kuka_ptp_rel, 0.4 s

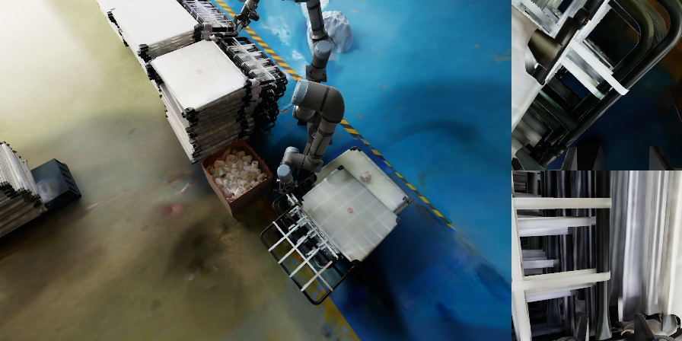R joints -90 -114 -68 -236 -104 55, 619 -364 881, 52 24 -82, 63 54 56, 39. L joints -16 -122 -131 -30 99 -9, 190 631 485, -21 -17 -96, 97 -17 -19, 59. Camera 388 1268 1934, 2 -45 -89, -100 -7 2

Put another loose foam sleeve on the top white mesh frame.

R: GRIP(38.5)
L: PTP_REL {A1 -13.72, A2 -4.63, A3 8.60, A4 -3.98, A5 -3.12, A6 -19.81}
L: GRIP(58.1)
